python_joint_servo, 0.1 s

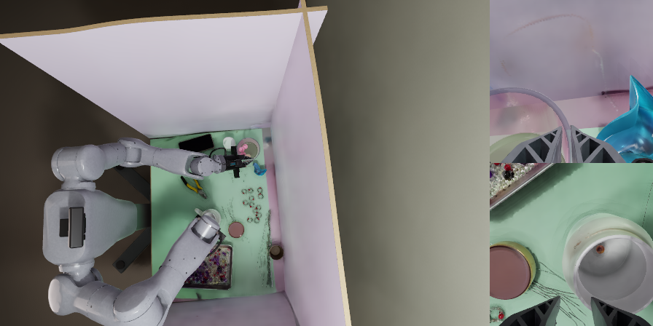R joints 33 -83 -57 -98 -43 -43 4, 386 -50 162, 0 1 -100, -76 64 0, 18. L joints 82 -73 -74 -90 -19 37 23, 563 235 87, 84 16 -52, 6 -98 -20, 5. Camera 536 47 1418, 0 13 -99, 100 -5 -1
right.servo_j([0.578, -1.453, -0.997, -1.704, -0.744, -0.745, 0.064])
right.gripper.move(0.018)
left.servo_j([1.430, -1.276, -1.283, -1.571, -0.338, 0.654, 0.399])
left.gripper.move(0.005)

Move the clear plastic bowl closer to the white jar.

left.servo_j([1.546, -1.212, -1.225, -1.717, -0.328, 0.650, 0.337])
left.gripper.move(0.000)
